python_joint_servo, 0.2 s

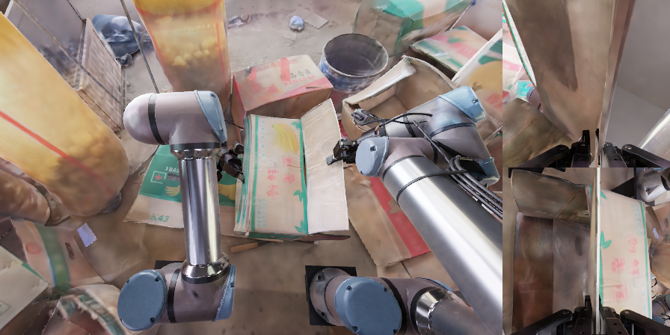R joints -90 -79 -128 -62 125 3, 374 -229 380, 1 58 -82, 3 82 58, 5. L joints -85 -151 -88 -155 64 324, 339 33 280, -71 -50 50, -2 72 69, 10. Camera 82 0 945, 42 3 -91, 3 -100 -1
right.servo_j([-1.568, -1.386, -2.226, -1.091, 2.185, 0.052])
right.gripper.move(0.005)
left.servo_j([-1.481, -2.628, -1.544, -2.706, 1.123, 5.651])
left.gripper.move(0.010)

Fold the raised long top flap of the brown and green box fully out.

right.gripper.move(0.000)
left.servo_j([-1.409, -2.517, -1.639, -2.569, 1.063, 5.389])
left.gripper.move(0.009)
